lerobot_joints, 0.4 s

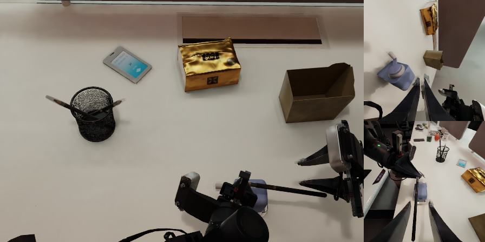R joints -12 112 90 -89 -59 -116, 340 -227 164, -1 87 -49, 100 0 0, 33. L joints -65 112 73 7 -42 -110, 325 -116 131, 85 -29 -44, 41 -17 90, 10. Camera 27 4 866, 50 0 -87, 5 -100 3
{"right_j1.pos": -12.4, "right_j2.pos": 112.0, "right_j3.pos": 89.9, "right_j4.pos": -88.6, "right_j5.pos": -58.9, "right_j6.pos": -115.7, "right_grip.pos": 38, "left_j1.pos": -65.0, "left_j2.pos": 112.2, "left_j3.pos": 72.8, "left_j4.pos": 7.0, "left_j5.pos": -42.2, "left_j6.pos": -109.7, "left_grip.pos": 11}

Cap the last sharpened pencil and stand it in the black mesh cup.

{"right_j1.pos": -12.2, "right_j2.pos": 112.3, "right_j3.pos": 90.4, "right_j4.pos": -90.1, "right_j5.pos": -57.5, "right_j6.pos": -116.6, "right_grip.pos": 38, "left_j1.pos": -54.9, "left_j2.pos": 97.9, "left_j3.pos": 72.7, "left_j4.pos": -5.2, "left_j5.pos": -33.1, "left_j6.pos": -94.9, "left_grip.pos": 0}
